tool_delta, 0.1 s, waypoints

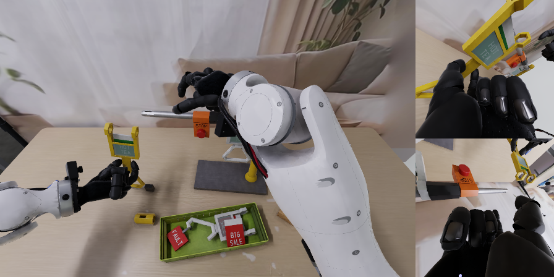R -59 263 369, -86 51 7, -8 0 -100, 43, tips -22 -122 204, -1 -179 209, -4 -123 119, -5 -129 104, 21 -117 96. L -243 453 343, -4 29 96, 99 17 -1, 21, tips -14 142 202, 6 165 190, -4 127 108, 4 136 94, 15 128 80. Camera 622, -1 72 70, 100 1 0

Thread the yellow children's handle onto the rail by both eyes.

R499496498501499501503l500500500 L515488561487499485479t500500500i500500500
